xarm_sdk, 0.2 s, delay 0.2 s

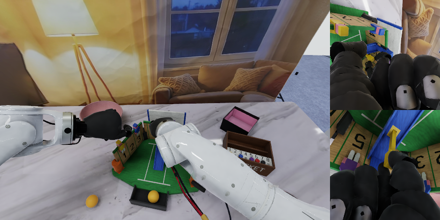R 523 19 127, 6 14 -99, -99 16 -3, 12, tips -49 -118 188, -40 -138 195, -50 -116 104, -25 -109 113, -14 -106 107. L 481 152 223, 42 -12 -90, 37 -89 28, 30, tips -22 119 208, -9 146 209, -23 116 122, -2 109 119, 11 106 111. Camera 164 -9 619, 72 1 -69, 0 -100 -2
right.set_servo_cartesian([523.5, 18.6, 126.8, -178.0, 8.5, -99.1])
right.set_gripper_position(108)
right.move_thumb(-49.1, -118.0, 188.3)
right.move_index(-39.7, -137.9, 194.8)
right.move_middle(-49.9, -116.0, 103.8)
right.move_ring(-25.5, -108.8, 112.9)
right.move_little(-14.1, -106.5, 107.4)
left.set_servo_cartesian([481.5, 151.7, 222.6, 162.6, -19.1, 28.4])
left.set_gripper_position(264)
left.move_thumb(-22.2, 118.7, 208.5)
left.move_index(-9.1, 145.6, 208.5)
left.move_middle(-23.3, 116.4, 121.8)
left.move_ring(-2.4, 109.5, 119.3)
left.move_little(11.2, 106.1, 111.4)

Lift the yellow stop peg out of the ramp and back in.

right.set_servo_cartesian([521.6, 20.5, 123.3, -178.2, 8.4, -98.9])
right.set_gripper_position(0)
right.move_thumb(-49.7, -117.9, 188.5)
right.move_index(-39.7, -138.1, 194.9)
left.set_servo_cartesian([481.4, 151.8, 222.8, 162.6, -19.1, 28.3])
left.set_gripper_position(283)
left.move_thumb(-21.7, 119.0, 208.3)
left.move_index(-8.8, 144.9, 208.1)
